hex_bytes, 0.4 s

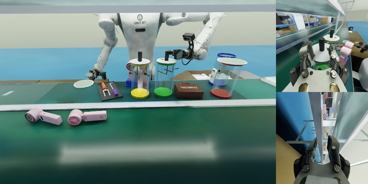R -429 438 1011, -5 1 -100, -1 -100 -1, 34. L 202 175 770, -86 -14 -49, -49 0 87, 50. Camera 441, 0 50 87, 100 1 0

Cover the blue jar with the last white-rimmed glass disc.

8038008147FD8097FCB94800800800800800800949
